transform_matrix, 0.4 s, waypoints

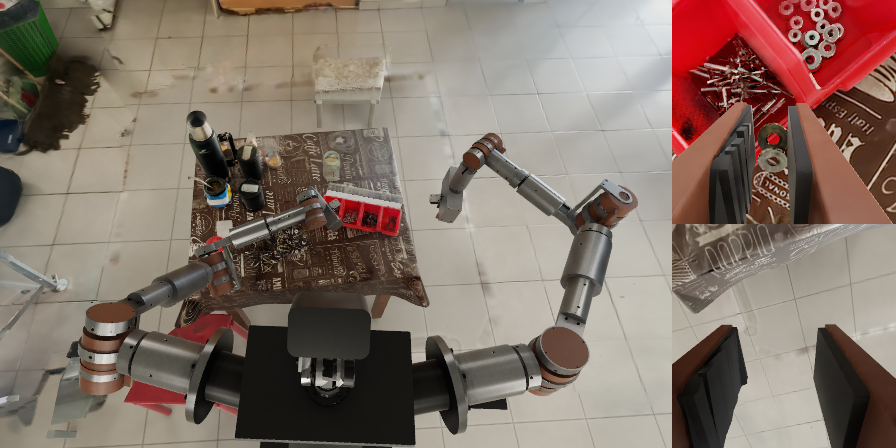R 524 -337 183, 2 5 -100, 99 -17 1, 30. L 553 18 74, 31 -22 -93, -77 -63 -10, 13. Camera -128 -4 1332, 46 0 -89, 3 -100 2
right matrix: 0.167 0.986 0.015 0.524 0.985 -0.168 0.050 -0.337 0.052 0.007 -0.999 0.183; gripper: 0.030
left matrix: 0.565 -0.766 0.305 0.553 -0.740 -0.635 -0.224 0.018 0.365 -0.099 -0.926 0.074; gripper: 0.013

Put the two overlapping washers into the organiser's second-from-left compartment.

right matrix: 0.169 0.986 0.015 0.524 0.984 -0.169 0.050 -0.337 0.052 0.006 -0.999 0.183
left matrix: 0.763 -0.465 0.450 0.570 -0.385 -0.885 -0.261 -0.020 0.519 0.026 -0.854 0.088; gripper: 0.000
